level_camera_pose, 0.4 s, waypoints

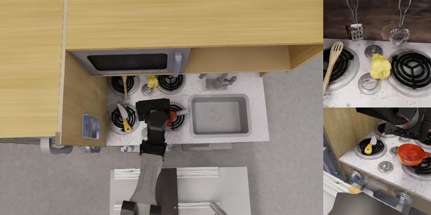R -32 917 175, -10 50 86, 99 1 11, 70. Camera 995, 0 98 18, 100 0 0
R492729294490550586599501511070

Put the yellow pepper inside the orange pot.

R493734318483531594598500518070
